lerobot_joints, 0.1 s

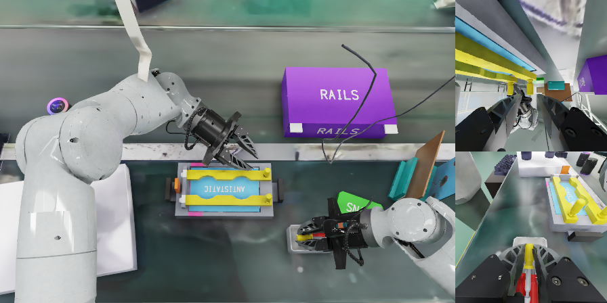R joints 20 12 -48 -126 31 2 54, 220 -180 43, -1 71 -70, 100 2 0, 15. L joints 168 86 -110 -60 66 42 73, 391 -61 91, -44 -78 -44, 87 -49 1, 28. Camera 96 -2 859, 38 0 -92, 1 -100 1
{"right_j1.pos": 20.0, "right_j2.pos": 12.0, "right_j3.pos": -48.4, "right_j4.pos": -126.2, "right_j5.pos": 30.7, "right_j6.pos": 2.3, "right_j7.pos": 54.3, "right_grip.pos": 19, "left_j1.pos": 167.6, "left_j2.pos": 86.1, "left_j3.pos": -109.6, "left_j4.pos": -60.2, "left_j5.pos": 66.4, "left_j6.pos": 42.1, "left_j7.pos": 72.8, "left_grip.pos": 36}

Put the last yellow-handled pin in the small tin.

{"right_j1.pos": 19.8, "right_j2.pos": 11.5, "right_j3.pos": -49.0, "right_j4.pos": -125.8, "right_j5.pos": 30.7, "right_j6.pos": 1.8, "right_j7.pos": 53.6, "right_grip.pos": 34, "left_j1.pos": 167.6, "left_j2.pos": 86.1, "left_j3.pos": -109.6, "left_j4.pos": -60.2, "left_j5.pos": 66.4, "left_j6.pos": 42.1, "left_j7.pos": 72.8, "left_grip.pos": 36}
